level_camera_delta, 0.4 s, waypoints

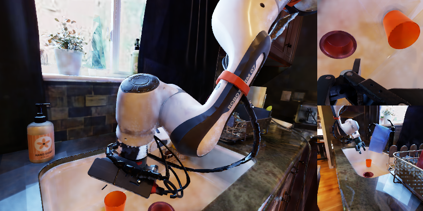R -60 323 423, -7 92 40, -96 -17 21, 88. Camera 516, 1 18 98, 100 -8 0

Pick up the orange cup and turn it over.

R456546547509481483500
